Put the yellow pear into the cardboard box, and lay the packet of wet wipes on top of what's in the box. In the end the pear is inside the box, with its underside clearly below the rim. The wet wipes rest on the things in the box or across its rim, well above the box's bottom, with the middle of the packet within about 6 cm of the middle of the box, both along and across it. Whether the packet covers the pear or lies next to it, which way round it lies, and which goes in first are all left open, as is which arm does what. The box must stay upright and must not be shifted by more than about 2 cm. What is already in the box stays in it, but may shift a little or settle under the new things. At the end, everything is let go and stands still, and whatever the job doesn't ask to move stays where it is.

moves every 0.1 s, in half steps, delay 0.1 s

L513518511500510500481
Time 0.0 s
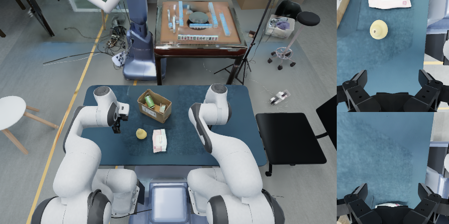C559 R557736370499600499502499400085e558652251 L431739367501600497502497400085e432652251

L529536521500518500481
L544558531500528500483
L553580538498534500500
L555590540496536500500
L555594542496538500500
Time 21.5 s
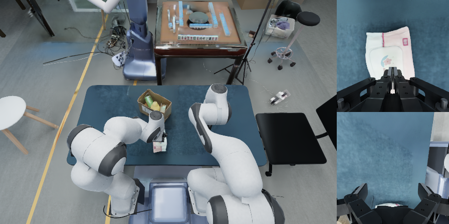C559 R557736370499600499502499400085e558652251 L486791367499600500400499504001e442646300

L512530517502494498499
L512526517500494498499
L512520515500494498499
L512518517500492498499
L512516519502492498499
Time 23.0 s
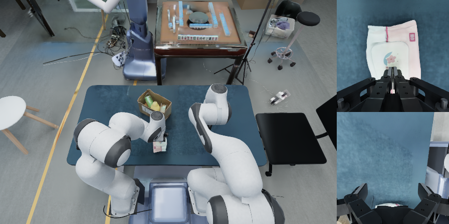C559 R557736370499600499502499400085e558652251 L487796369500600501400500501001e445647307

L498496496
L498496496
L498496496
L498496496
L498496496
L498496496
L498496496
L498496496
L498496496
L498496496
L496510500
L493524505
L495532505
L499540506
L504538504
L508534503
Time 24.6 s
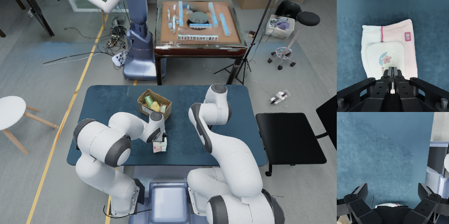C559 R557736370499600499502499400085e558652251 L485797370499600501400499503001e444647307

L503530492
L496526480
L488524469
L481522458
L481520460
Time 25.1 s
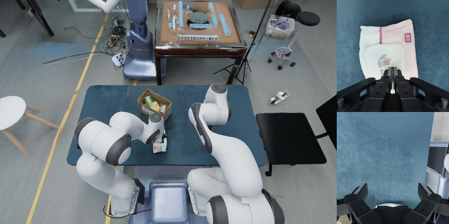C559 R557736370499600499502499400085e558652251 L485798368500600502400500503001e445648308

L484518466
L491516473
L495516478
L498496482
L498476484
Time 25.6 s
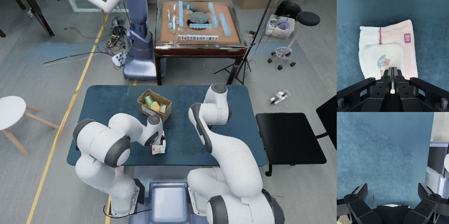C559 R557736370499600499502499400085e558652251 L483799366500600502400499503001e444647306

L501462512496502498540
L507452541496508498540
L511458545498508498540
L516472571498512496540
L518490582498514496540
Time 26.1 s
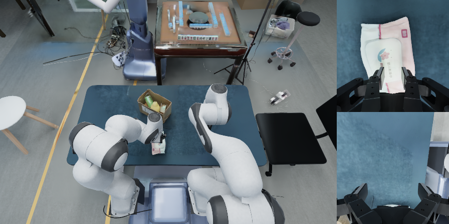C559 R557736370499600499502499400085e558652251 L483794368498600502400498505036e443646303

L517502589498516496540
L515512573496512496530
L514522567494512499517
L515526561494512499500
L515526561494512499500
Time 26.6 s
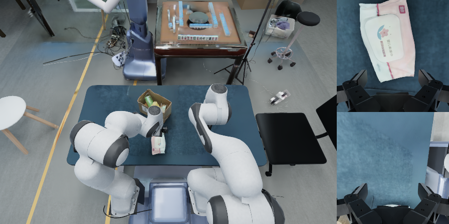C559 R557736370499600499502499400085e558652251 L484791378500600503401499512085e443647306

L513524559494510499500
L510522553494510501500
L510520549494508501500
L509520545496508500500
L509520545496508500500
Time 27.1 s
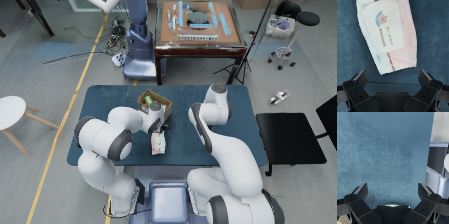C559 R557736370499600499502499400085e558652251 L485792384500600502401500515085e444649311

L507520543496510500500
L507518539496508500500
L506518534496508500500
L506518530496506500500
L503516526496506500500
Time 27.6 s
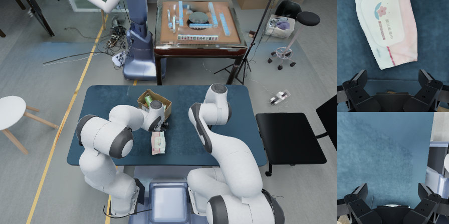C559 R557736370499600499502499400085e558652251 L486792387500600502401500517085e445650314

L503516526496506500500
L503516526498506500500
L505516522
L504514516
L505510507
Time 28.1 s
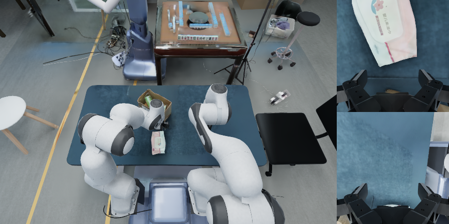C559 R557736370499600499502499400085e558652251 L486793389500600501402499519085e445650316

L504502502
L504496498
L502492496
L502492496
L500492496
L500492496
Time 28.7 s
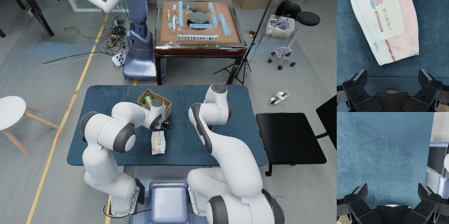C559 R557736370499600499502499400085e558652251 L486795390500600500402500520085e446652319

L498492496
L498492496
L498492496
L498492496
L497494494
L495498495
L495500493
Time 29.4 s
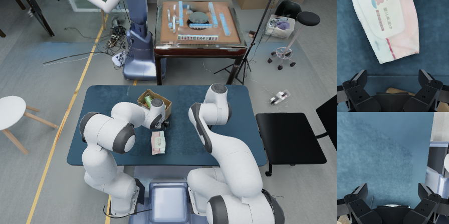C559 R557736370499600499502499400085e558652251 L487794391500600501402500520085e446651318

L495502493
L497502494
hold
hold
hold
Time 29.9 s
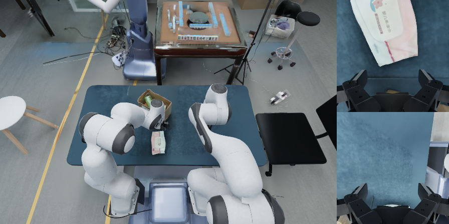C559 R557736370499600499502499400085e558652251 L486795390500600501402500520085e446651318

hold
L503528506
L503556510
L503558510
L501568510
L501570510
L493560509498492500500
L485550508498486500500
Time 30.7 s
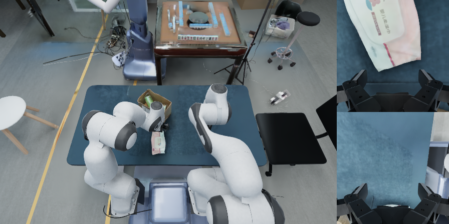C559 R557736370499600499502499400085e558652251 L486800389500600501402500521085e447653321

L478536505498478500500
L478528501500472500500
L483522494500466500500
L488520487500462500500
L496516482500464500500
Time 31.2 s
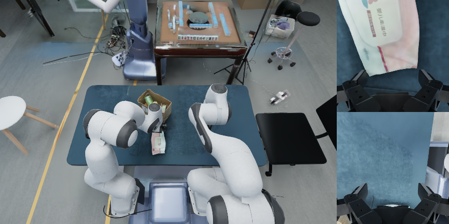C559 R557736370499600499502499400085e558652251 L482804388500600500400500509085e447654323

L500514480500470500500
L501510478500476500500
L504506479500480500500
L504504479500484500500
L504500481500486500500
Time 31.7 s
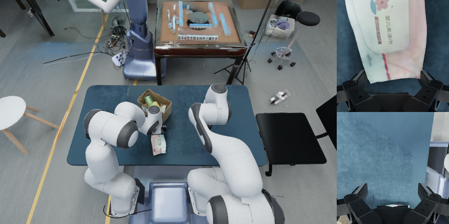C559 R557736370499600499502499400085e558652251 L482806385500600500400500492085e448654323

L503500488500490500500
L503498494500492500500
L502500498502492498500
L502500500502494498500
L502500500500494498500
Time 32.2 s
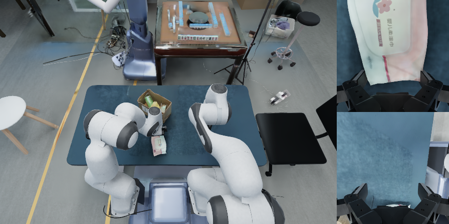C559 R557736370499600499502499400085e558652251 L482806383499600500401499489085e448654322

L502500498500494500500
hold
hold
hold
hold
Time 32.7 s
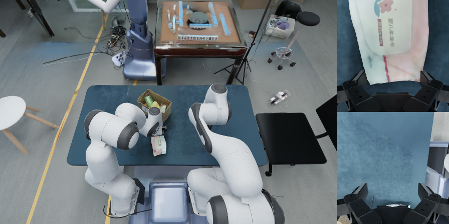C559 R557736370499600499502499400085e558652251 L482806383499600500401499487085e449654322

hold
hold
hold
L500500502500500500490
L500500502500500500490
L500500502500500500491
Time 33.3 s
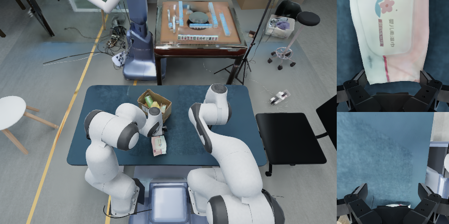C559 R557736370499600499502499400085e558652251 L482806383500600500401500487083e449654322

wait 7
L498484500
L498466500
L498428500
L500390500
L500358502
